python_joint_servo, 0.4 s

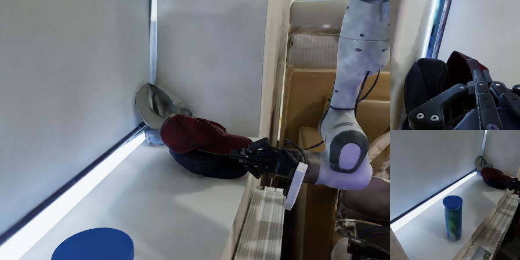R joints -53 48 -4 -126 114 83 -99, 499 -305 91, 97 19 12, -16 24 96, 3. Camera 313 509 420, 33 -89 -30, -94 -35 0
arm.servo_j([-0.930, 0.836, -0.067, -2.201, 1.995, 1.453, -1.731])
arm.gripper.move(0.003)

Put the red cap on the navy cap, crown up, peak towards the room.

arm.servo_j([-0.928, 0.889, -0.054, -2.181, 2.038, 1.460, -1.764])
arm.gripper.move(0.000)
